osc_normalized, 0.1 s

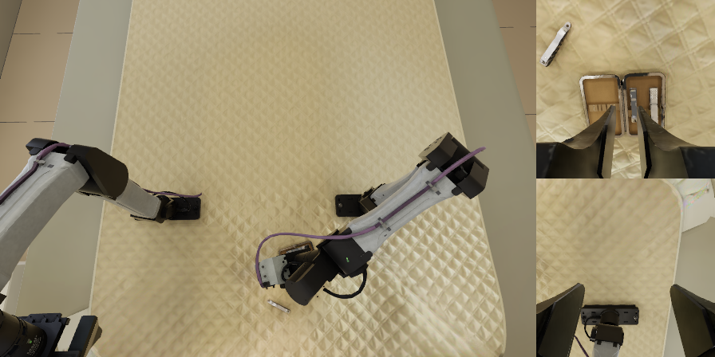R 273 -356 320, 47 -2 -88, 1 -100 2, 87. L 176 61 90, 15 -50 -85, -97 -22 -4, 21. Camera 131 -2 852, -26 0 -97, 2 100 0

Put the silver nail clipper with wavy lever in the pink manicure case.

[0.000, 0.000, 0.000, 0.000, 0.000, 0.000, -1.00, 0.073, -0.024, -0.001, 0.008, 0.007, -0.101, 0.33]
